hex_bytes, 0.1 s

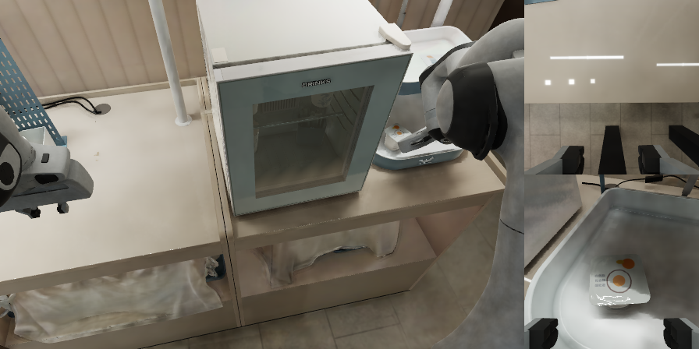R 442 734 720, -31 82 49, 85 1 53, 77. L -419 582 374, 0 100 0, 98 0 21, 39. Camera 833, 0 78 62, 100 0 0

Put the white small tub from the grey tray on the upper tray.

80080C81D80B7FF7ED0118008008008008008007DE
